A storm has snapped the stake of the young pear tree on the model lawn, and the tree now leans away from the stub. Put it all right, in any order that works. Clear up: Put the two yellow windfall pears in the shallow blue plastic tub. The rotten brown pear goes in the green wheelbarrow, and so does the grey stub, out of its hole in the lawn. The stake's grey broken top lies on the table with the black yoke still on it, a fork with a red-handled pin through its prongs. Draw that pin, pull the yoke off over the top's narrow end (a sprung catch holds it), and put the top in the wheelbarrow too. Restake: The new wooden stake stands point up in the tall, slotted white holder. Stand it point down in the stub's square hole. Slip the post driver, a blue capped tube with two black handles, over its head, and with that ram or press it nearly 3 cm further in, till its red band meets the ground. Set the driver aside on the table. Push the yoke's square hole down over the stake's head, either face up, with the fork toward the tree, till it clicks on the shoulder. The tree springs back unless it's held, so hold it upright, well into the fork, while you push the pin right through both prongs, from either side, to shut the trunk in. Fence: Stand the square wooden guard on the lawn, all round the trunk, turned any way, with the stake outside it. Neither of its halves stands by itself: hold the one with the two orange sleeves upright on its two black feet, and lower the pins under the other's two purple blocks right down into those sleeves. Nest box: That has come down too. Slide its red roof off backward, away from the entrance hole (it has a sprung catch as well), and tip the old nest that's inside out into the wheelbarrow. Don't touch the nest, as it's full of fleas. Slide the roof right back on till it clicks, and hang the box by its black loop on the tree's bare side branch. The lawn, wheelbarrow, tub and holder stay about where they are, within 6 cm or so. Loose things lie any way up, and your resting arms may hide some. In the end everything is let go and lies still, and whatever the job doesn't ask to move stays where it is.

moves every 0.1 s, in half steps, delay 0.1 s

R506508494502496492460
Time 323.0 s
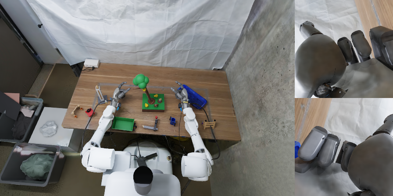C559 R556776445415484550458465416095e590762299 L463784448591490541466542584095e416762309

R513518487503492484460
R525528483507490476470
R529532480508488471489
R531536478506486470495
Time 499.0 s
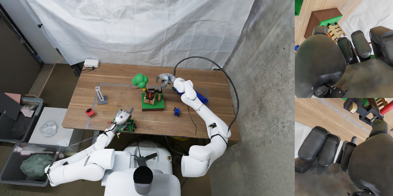C559 R521755432465593497508499400048e606728330 L473789391525567569524426563035e385736277

R422490495499504524500 L546466531521516509500
R434494494499504520500 L540468530518514507500
R448514493497502518500 L544470530519516509500
R460530498499502516500 L552468533523518515500
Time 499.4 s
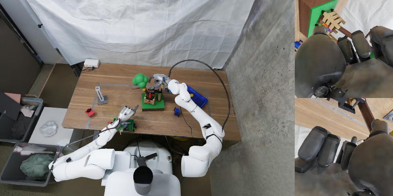C559 R508753431451587497505500400048e601733331 L481783396529560575535421550035e387740282

R478530499499502510500 L536476526515512509500
R490514497 L536476526515512509500
R496498500 L546474529519518515500
R496494502 L554470537523520519500
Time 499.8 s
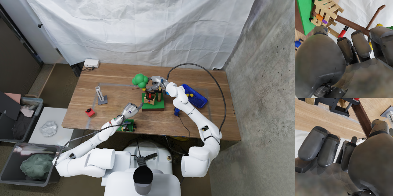C559 R504758431447585497504499400048e599737330 L490778401533553578547419535035e389743289

R498494502 L548472541523516519500
R498494502 L532482528515510511500
R498496502 L525486525511508509500
L525490523511508513500
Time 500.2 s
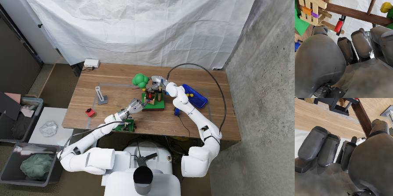C559 R504757431446584497504499400048e599737330 L498774406536546581559421519035e392745298

L525488523511508511500
L519488519509508510500
L513494513506504506500
L511494511506502504500
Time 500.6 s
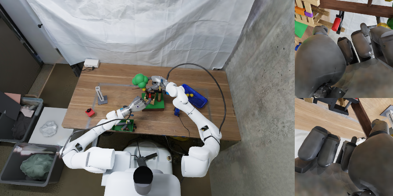C559 R504757431446584497504499400048e598737330 L502772410536544582566425510035e393746303

L513496509504504504500
L513494511504504506500
L511494511506504506500
L513494511506504506500
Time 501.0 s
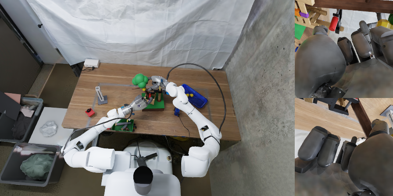C559 R504757431446584497504499400048e598737330 L504771411537542583569427506035e394746306

L508498508
L504496506
hold
hold
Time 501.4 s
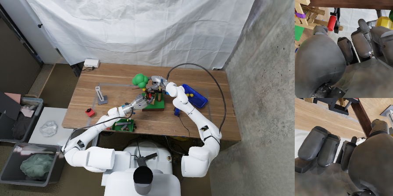C559 R504757431446584497504499400048e598738330 L506771413537541583570429503035e395746308

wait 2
R494508498 L505506510
R488518499 L507512520498502498500
R484528497 L509514525
R484532495 L507512526
R486526495 L507508520500502498500
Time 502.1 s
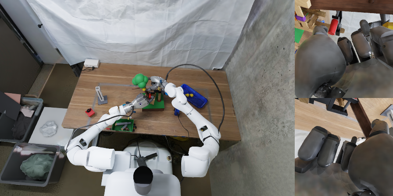C559 R502759431446584498504500400048e597739330 L507773416538541583569428504035e398748310

R490520497 L505506516
R492518496 L503508516
R492518496 L505506514
R490518497 L507506512498502500500
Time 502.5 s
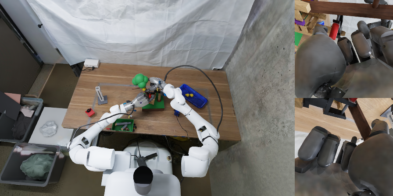C559 R500762431446584498504500400048e596740330 L508774419539541582569428503035e400749313

R490518497 L505506512
R494514496 L503502510
R498510496 L500500504
R500506496
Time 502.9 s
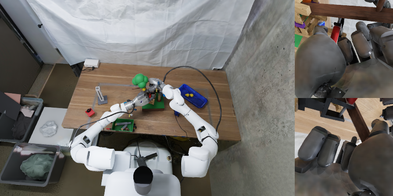C559 R499764431446584498504500400048e595740330 L509775421540542582569428503035e402750314

R500506498498500498460 L500500500500500498463
R500504498498500498460 L500500500500500498463
R500502500500500500480 L500500500500500500490
R500500500500500500483 L500500500500500500490
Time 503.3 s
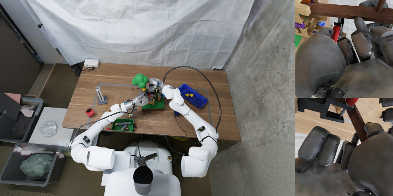C559 R499765431446584497504499400020e595740330 L509775421540542581569427503013e402750315

R500500500500500500483 L500500500500500500490
R500500500500500500483
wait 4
L501500490
L501500478
L502500468
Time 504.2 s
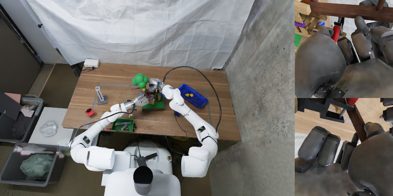C559 R499765431446584497504499400020e595740330 L509775420540542581569427503013e401750314

L502500466
R518498501501500510490 L502500464
R534494502499500520490 L500500464
R546494501499502524490 L500500470
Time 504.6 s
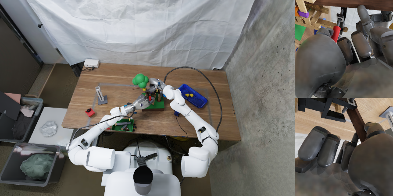C559 R500764431443582497505500400020e596741328 L509775414540542581569427503013e399749310

R544496501499502522490 L501500478
R538498502499500518490 L499500484
R530500500499500512490 L499500488
R526500501499500510490 L500500494
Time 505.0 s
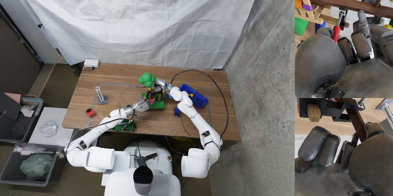C559 R507763431431573497505500400020e600744321 L509775409540542581569427503013e397749307

R522502501498500508490
R520502501498500508490
R518502501500500508490
R520502501500502508490
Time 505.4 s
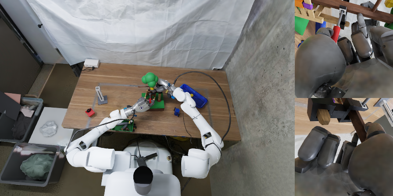C559 R511763431427568496505500400020e602744319 L509775409540542581569427503013e397749306

R518502501498502506490
R512502499
R508502500
R504502500
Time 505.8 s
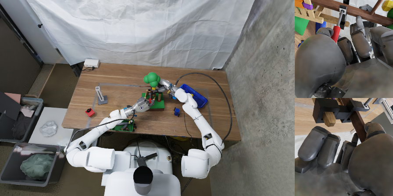C559 R513763432424565497504500400020e602745318 L509775409540542581569427503013e397749307

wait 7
L500500506
L499500512
L499500516
L501500514
L501500514
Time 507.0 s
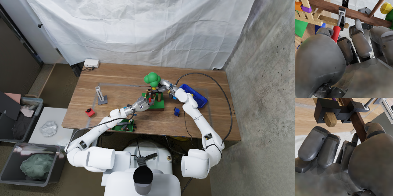C559 R513763432425565497504500400020e602745317 L509775411540542582569428503013e398749308

L501500514
L501502516
L501502516
L503502510
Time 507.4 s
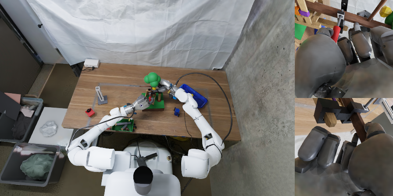C559 R513763432425565497504500400020e602745317 L509775414540542582569427503013e399749309

L503500510
L503500512
L501500514
L501500516
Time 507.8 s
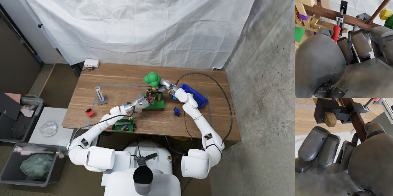C559 R513763432425565497504500400020e602745317 L509775416540542582569428503013e400749311

L503502510
L503500510
L503502512
L501500514
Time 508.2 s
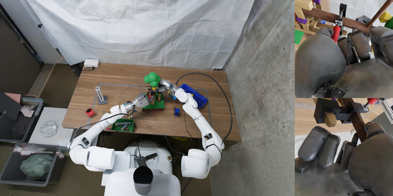C559 R513763432425565497504500400020e602745317 L509775418540542582569428503013e401750312

L501502516
L501502510
L501500510
L501502512
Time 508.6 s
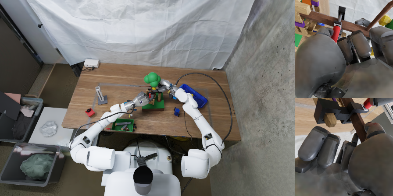C559 R513763432424565497504500400020e602745317 L509775421540542582569427503013e402750314

L501502516
L501502514
L500500500
L500500500500500500490
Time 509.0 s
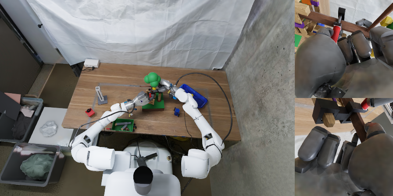C559 R513763432424565497504500400020e602745317 L509776422541542581569427503013e402750315

hold
hold
hold
hold
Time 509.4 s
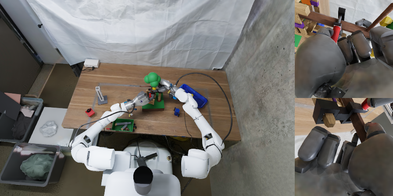C559 R513763432424565497504500400020e602745317 L509775422541542581569427503013e402750315

R498500500500498498490 L500500502500500500530
R494502500 L500500502500500500530
R490502501502500496490 L500500500500500500521
R490502501502500494490
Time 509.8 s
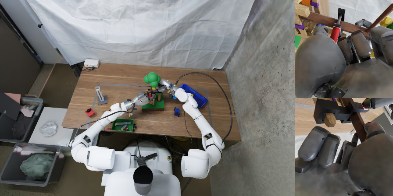C559 R513763432425566496505500400020e602745318 L509775422541542581569427503036e402750315

R494502500500500496535 L509506485
R498502500500500498535 L515512475
R510498501500500498526 L520516461498500498540
R520486503 L519514455496498496540
